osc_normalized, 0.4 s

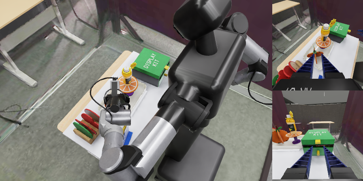R 169 -274 140, 100 7 -4, 7 -100 0, 39. L 334 140 259, 47 -67 -58, -82 -57 -1, 27. Camera -57 585 1182, 29 -47 -84, -85 -53 0

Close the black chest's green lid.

done
